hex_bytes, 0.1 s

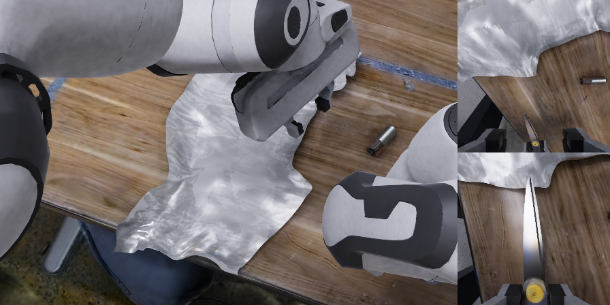R 232 766 302, -5 100 5, 57 -1 82, 21. L 111 673 419, 30 91 -30, 71 0 70, 45. Camera 889, 0 88 47, 100 0 0

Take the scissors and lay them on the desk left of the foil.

8AE8107AF7F882B84EFFF8008008008008008006CB
